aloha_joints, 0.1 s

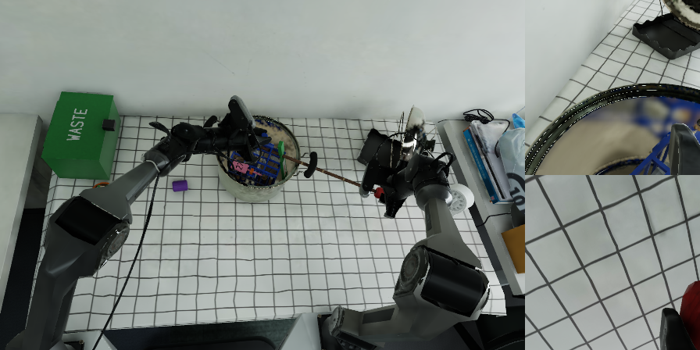R joints -24 92 -63 -4 52 -90, 302 -459 135, 18 -16 -97, 89 -40 24, 29. L joints -32 130 -105 -85 35 96, 451 -147 179, 30 -88 -37, -94 -34 4, 18. Camera -1 12 864, 44 -19 -88, -10 -98 16
[-0.559, 2.269, -1.827, -1.482, 0.611, 1.678, 0.18, -0.427, 1.603, -1.100, -0.065, 0.899, -1.565, 0.29]

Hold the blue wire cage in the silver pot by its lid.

[-0.550, 2.264, -1.816, -1.487, 0.624, 1.685, 0.00, -0.401, 1.600, -1.097, -0.068, 0.899, -1.542, 0.00]
